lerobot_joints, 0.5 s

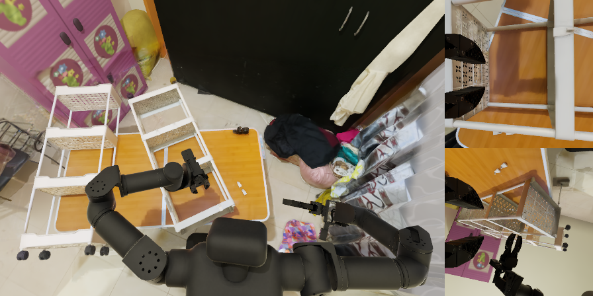R joints 14 -96 33 -106 69 -21 -54, 270 -255 291, 24 94 -26, -16 30 94, 46. L joints -83 55 -103 -123 169 -5 74, 329 146 249, -9 -5 -99, 44 -90 1, 39. Camera 46 45 1427, 39 0 -92, 3 -100 1
{"right_j1.pos": 13.8, "right_j2.pos": -95.5, "right_j3.pos": 32.8, "right_j4.pos": -105.8, "right_j5.pos": 68.8, "right_j6.pos": -21.2, "right_j7.pos": -54.2, "right_grip.pos": 44, "left_j1.pos": -83.4, "left_j2.pos": 55.1, "left_j3.pos": -103.1, "left_j4.pos": -122.7, "left_j5.pos": 169.0, "left_j6.pos": -5.3, "left_j7.pos": 74.4, "left_grip.pos": 37}

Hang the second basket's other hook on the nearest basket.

{"right_j1.pos": 13.8, "right_j2.pos": -95.5, "right_j3.pos": 32.8, "right_j4.pos": -105.8, "right_j5.pos": 68.8, "right_j6.pos": -21.2, "right_j7.pos": -54.2, "right_grip.pos": 44, "left_j1.pos": -84.4, "left_j2.pos": 58.9, "left_j3.pos": -101.5, "left_j4.pos": -109.4, "left_j5.pos": 169.9, "left_j6.pos": 11.7, "left_j7.pos": 73.6, "left_grip.pos": 38}
